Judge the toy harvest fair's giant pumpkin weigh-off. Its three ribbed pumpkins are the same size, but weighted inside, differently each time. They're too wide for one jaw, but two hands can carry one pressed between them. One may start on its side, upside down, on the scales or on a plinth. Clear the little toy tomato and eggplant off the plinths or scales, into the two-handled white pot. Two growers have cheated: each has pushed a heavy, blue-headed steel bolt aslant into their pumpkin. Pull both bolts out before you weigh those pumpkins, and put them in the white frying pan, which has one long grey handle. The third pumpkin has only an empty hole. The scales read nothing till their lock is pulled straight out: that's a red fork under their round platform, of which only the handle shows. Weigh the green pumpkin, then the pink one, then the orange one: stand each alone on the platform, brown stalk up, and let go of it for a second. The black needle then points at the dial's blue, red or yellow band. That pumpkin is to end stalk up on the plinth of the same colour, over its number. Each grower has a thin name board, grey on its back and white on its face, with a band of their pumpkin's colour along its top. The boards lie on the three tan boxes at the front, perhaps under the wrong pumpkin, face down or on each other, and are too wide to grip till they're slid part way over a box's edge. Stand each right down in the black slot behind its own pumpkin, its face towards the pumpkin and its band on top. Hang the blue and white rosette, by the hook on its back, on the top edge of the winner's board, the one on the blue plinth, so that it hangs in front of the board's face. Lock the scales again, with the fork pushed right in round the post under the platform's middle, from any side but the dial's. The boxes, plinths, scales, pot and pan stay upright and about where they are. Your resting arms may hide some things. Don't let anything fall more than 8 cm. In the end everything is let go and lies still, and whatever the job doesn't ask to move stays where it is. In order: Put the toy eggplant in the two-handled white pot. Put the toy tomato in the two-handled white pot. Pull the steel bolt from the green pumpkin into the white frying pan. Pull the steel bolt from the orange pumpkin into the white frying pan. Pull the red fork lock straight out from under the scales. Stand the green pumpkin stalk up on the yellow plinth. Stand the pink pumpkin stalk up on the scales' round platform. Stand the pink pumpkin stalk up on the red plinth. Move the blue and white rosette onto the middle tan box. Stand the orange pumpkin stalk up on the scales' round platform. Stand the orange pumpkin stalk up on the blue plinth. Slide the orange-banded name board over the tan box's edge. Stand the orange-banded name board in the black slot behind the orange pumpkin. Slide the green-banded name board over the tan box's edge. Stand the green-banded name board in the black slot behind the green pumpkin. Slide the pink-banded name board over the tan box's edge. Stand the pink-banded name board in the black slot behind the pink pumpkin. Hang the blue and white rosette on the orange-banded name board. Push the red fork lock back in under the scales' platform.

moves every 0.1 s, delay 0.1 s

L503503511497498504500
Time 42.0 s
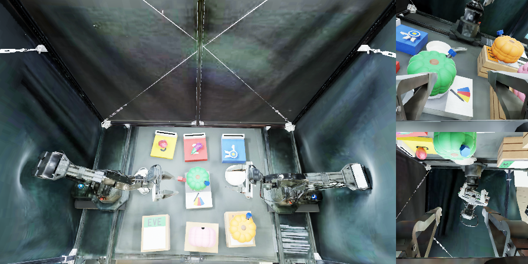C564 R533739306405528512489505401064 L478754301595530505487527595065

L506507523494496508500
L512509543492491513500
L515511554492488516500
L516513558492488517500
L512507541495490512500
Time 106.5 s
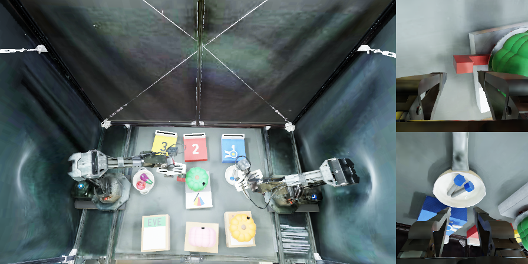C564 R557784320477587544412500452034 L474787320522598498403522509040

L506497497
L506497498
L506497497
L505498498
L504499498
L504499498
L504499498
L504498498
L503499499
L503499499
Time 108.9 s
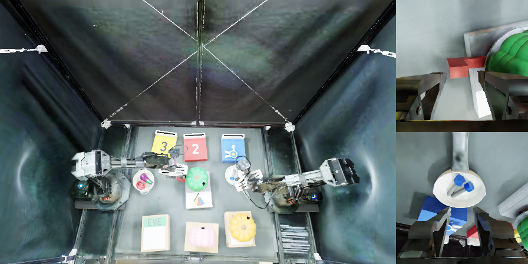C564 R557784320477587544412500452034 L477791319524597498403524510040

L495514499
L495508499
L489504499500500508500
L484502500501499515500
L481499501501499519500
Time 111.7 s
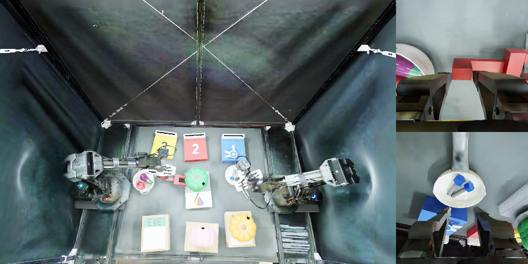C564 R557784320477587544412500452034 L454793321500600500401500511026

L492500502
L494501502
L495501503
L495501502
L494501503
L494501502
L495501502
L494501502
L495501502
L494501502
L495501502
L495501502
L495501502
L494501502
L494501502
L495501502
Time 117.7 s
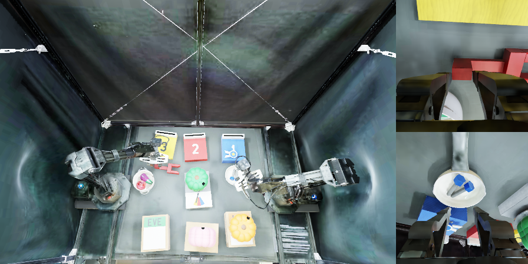C564 R557784320476587544413501451035 L442801339499600500401499510027

R464502497511470499510 L500499500500500500512
R455501496514464500507
R450501496515461500511 L501487500500501498500
R448501495515459500508 L501475500499502496500
R450501496515461500511 L507466497498507489500
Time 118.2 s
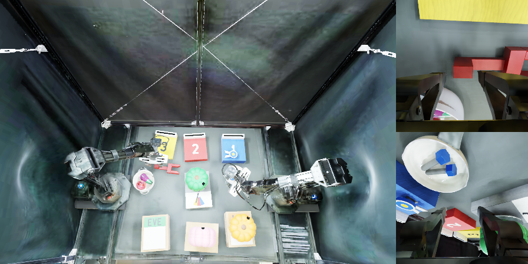C564 R540786319456579542447515417050 L442799339499600499401499511040

R452501498514463500507 L515463495497512484500
R458501499512467500509 L525469490497520477508
R464500499510472500506 L531477486496525473508
R478498501506484501500 L536485482498528472509
R489497502502494501500 L537490479499528473506
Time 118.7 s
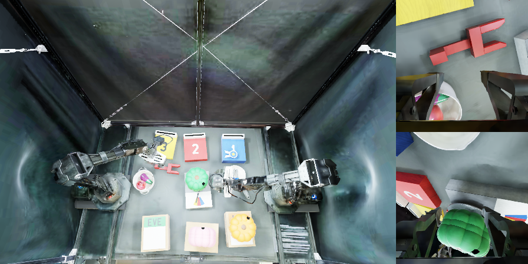C564 R522787317439573529495533406064 L449788334526596490413528541049

R496496503 L540493476503529473508
R498497503 L541494475505528473506
R499497503 L541497472508528474507
R499497503 L541498473510526475505
R499497503 L538500474512524477505
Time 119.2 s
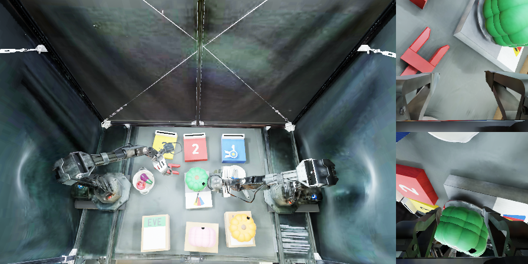C564 R521787317438573527499534406064 L466786325555581478459549577060

R499497503 L536501476514522478500
R499497503 L528501481514517482500
R499497503 L522501484512513485500
R499497503 L513500491507507491500
R499497502 L506500494501502496500
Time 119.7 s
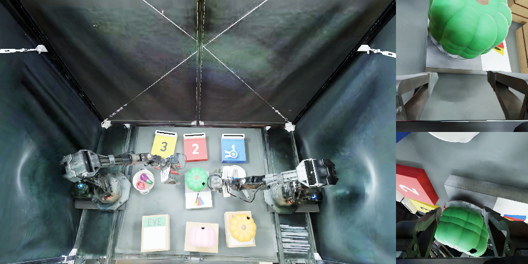C564 R521787317438573528499534406064 L478786318569568475500535594064

R499497501 L502500496
R499498500 L501499496
R499497501 L501498496
R499498501 L501499496
R499497501 L501499497
R499497500 L501498496
R499497500 L501499496
R500498500 L501499496
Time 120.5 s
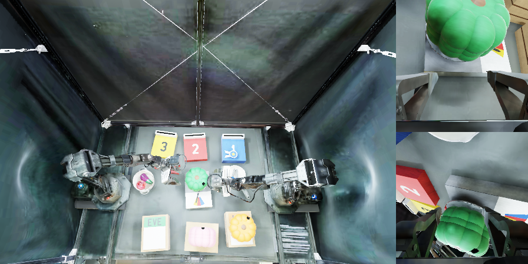C564 R521787318438573528498533406064 L479787317570567475501534594064

R500498500 L501499496
R499497500 L501499496
L502498497
L501499496
R500498500 L501499496
R500498500 L501499496
L502498497
R499498500 L501499496
L501499496
L501499496
L501499496
R499498500 L502498497
L501499497
L501499498
L501499498
L501499498
L501499498
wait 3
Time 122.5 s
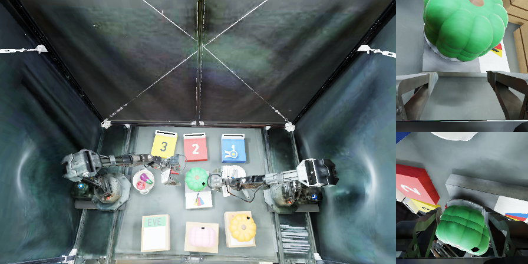C564 R520786318437573528498534406064 L479787317570566475501535594064

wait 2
R495501500 L505500501
R489500500 L512499500
R485502500 L517498501
R483504499 L520499501
R486503499 L516499501
R490503498 L514498501
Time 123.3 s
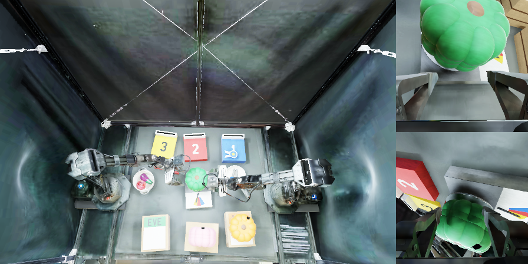C564 R515786318437572528497534406064 L484787316570566474501535594064

R491503497 L511498502
R492502497 L510497502
R491500497 L510495500
R491498497 L511493500
R490496497 L512491499
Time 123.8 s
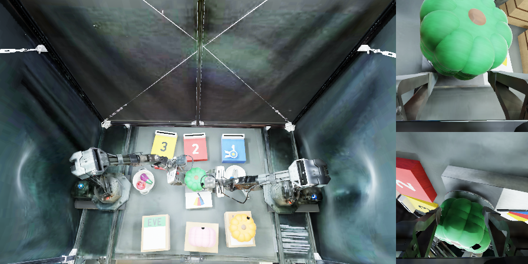C564 R513788317439574528498534406064 L486789317569568475501534594064

R490495496 L511490500
R490493495 L511488500
R491490495 L510486500
R492482496 L509479500
R491475495499500503500 L508472501500499497500
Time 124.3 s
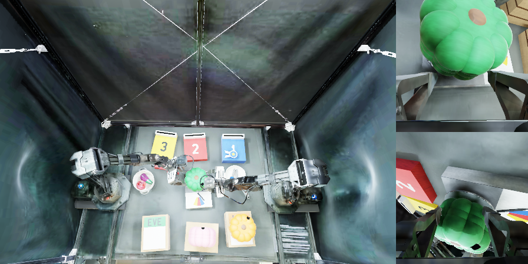C564 R513788317440575529498535406064 L486789317568569474501535594065

R490465495499500504500 L509463501501499496500
R490460494499500504500 L509459501501500496500
R490460495498500505500 L509461501502500496500
R489462495498500505500 L509462501502500496500
R489471495498500505500 L509472501502500496500
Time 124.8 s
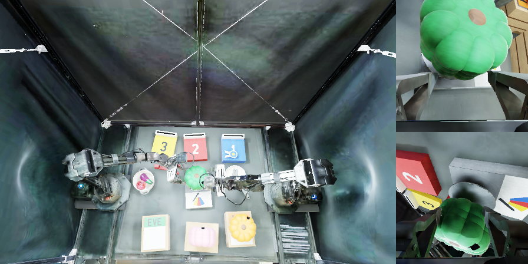C564 R513778317441575529499535406064 L486779317568569474500536593065

R488479495498500505500 L509480501501500496500
R488484495499499505500 L510484501501499496500
R487485496499499506500 L510485501500499496500
R488485496499498506500 L510486501501499496500
R488486495499498506500 L510486501501499495500
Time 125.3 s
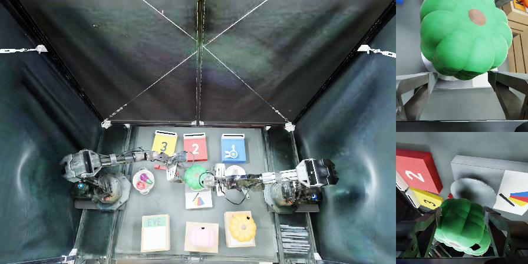C564 R513776317442576529498534406064 L486776317567569474501535594065

R487485495499498506500 L510486501501499495500
R488485495499498506500 L510486501500499496500
R488485495499498506500 L510486501500499496500
R488485495499498506500 L509486501500499496500
R488486496500498505500 L510486501501498496500
R488486496500498505500 L510486501501498495500
R488485497500499506500 L510487502501498495500
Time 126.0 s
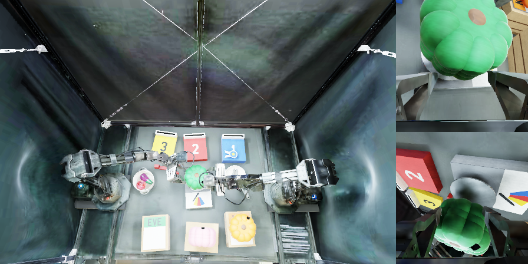C564 R513776317442576529498534406064 L486776317567569473501535594065

R488485496499498506500 L510487501500499496500
R488485495499498506500 L509486500500498496500
R488486495499498506500 L510486500500499496500
R488486495499498505500 L510487500500499496500
R488486495499498505500 L510486501501499495500
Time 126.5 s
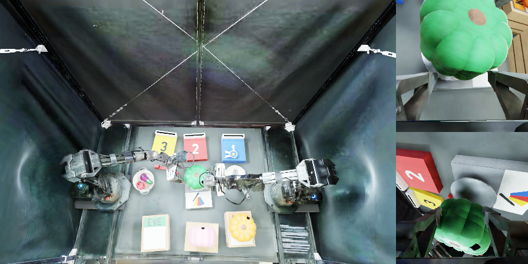C564 R513776317442576529498534406064 L486776317567569474501535594065

R482484507499499506500 L501485512500498496500
R476481519500500506500 L491484524499497496500
R477482517500501506500 L493484522499496496500
R472484518499500505500 L489486523500496496500
R465485518499499505500 L483490523500498497500
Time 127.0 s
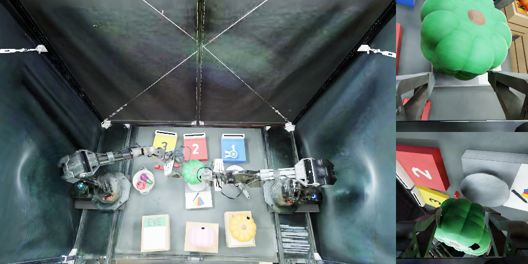C564 R510774323442575530497535406064 L483774323568568474500535594065

R467486516499499505500 L485492521500498498500
R465487516499499506500 L484492521500498497500
R461488517499498506500 L480496521
R457488520498498506500 L478496525
R457487520498498506500 L479496524
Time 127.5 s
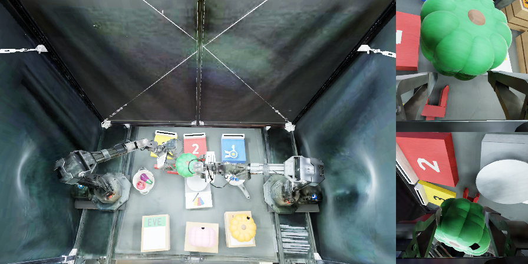C564 R500773333442576530498535406064 L473774333569568475500535594065

R458488518499499506500 L481497522
R459488515499499506500 L483497520
R459487514499499507500 L484497519
R460487513499498507500 L485499518
R461487512499498507500 L486500517
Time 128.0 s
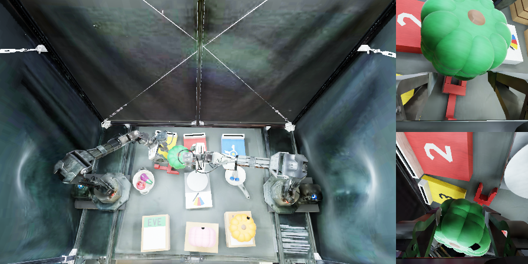C564 R489775345443577529498534406064 L462775344569568476498534594065

R461486511499498507500 L487500517
R461486511500499507500 L488500518
R461485511500499507500 L489500518
R461485511500499507500 L490499519500501497500
R461484511500499507500 L490499519500501497500
